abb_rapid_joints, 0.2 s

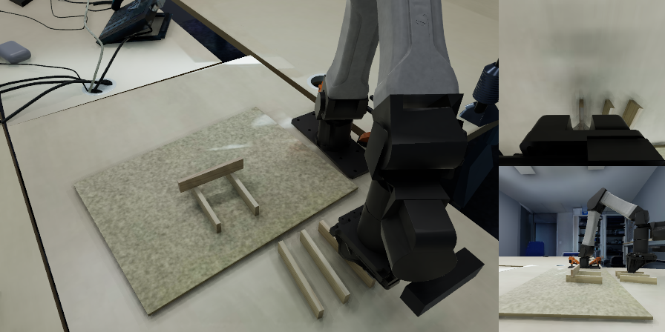R joints 60 103 64 -52 0 -31, 150 218 17, -1 -2 -100, 100 2 -1, 6. Camera 428 440 496, -35 -64 -68, -87 49 -1
MoveAbsJ [60.5,102.9,63.6,-51.9,0.1,-30.7], vmax, fine, tool0;
g_MoveTo 5.6;

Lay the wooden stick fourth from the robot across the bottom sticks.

MoveAbsJ [59.9,100.7,67.5,-57.9,0.1,-29.4], vmax, fine, tool0;
g_MoveTo 0.0;
